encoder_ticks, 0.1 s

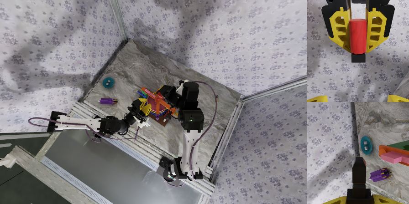R joints 30 110 133 -66 -35 58, 358 14 365, 23 80 -56, -11 -55 -83, 15. L joints -65 65 48 22 -47 60, 264 49 355, 96 -28 6, -11 -55 -83, 42. Camera 168 -44 942, 20 11 -97, 50 -87 0
2384,3305,3567,1293,1646,2708,15,1305,2788,2591,2303,1509,2731,42

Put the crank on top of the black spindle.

2384,3311,3572,1285,1648,2706,0,1329,2819,2615,2304,1533,2727,41
